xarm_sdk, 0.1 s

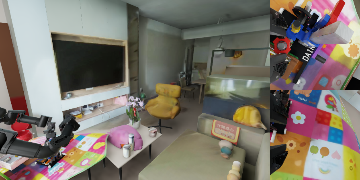R 515 -129 239, 35 38 -86, 27 -92 -29, 46. L 416 31 115, -33 -25 -91, -62 78 1, 39. Camera -243 -1218 1021, 89 39 -24, 41 -91 0
right.set_servo_cartesian([514.6, -128.6, 238.6, -161.3, -24.9, 8.5])
right.set_gripper_position(473)
left.set_servo_cartesian([416.4, 30.6, 114.6, 179.2, -24.8, -141.1])
left.set_gripper_position(401)

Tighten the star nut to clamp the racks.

right.set_servo_cartesian([514.6, -128.5, 238.5, -161.3, -24.9, 8.5])
right.set_gripper_position(475)
left.set_servo_cartesian([417.0, 32.4, 115.3, 179.1, -24.7, -140.9])
left.set_gripper_position(484)
